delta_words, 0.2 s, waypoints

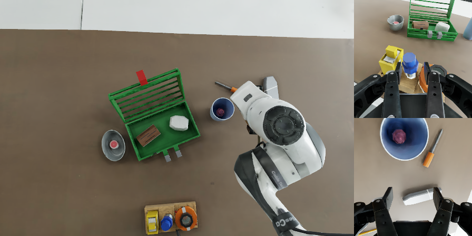R 255 723 150, 17 94 29, 1 -29 96, 67. L 1 761 -256, -30 48 83, 92 -10 39, 42. Camera 875, 2 99 15, 100 -2 0

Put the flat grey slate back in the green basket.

R right 19 down 11 away 22 cw 13 tipleft 7 open 1 L left 3 up 9 near 3 tipnear 1 ccw 1 tipleft 1 open 1
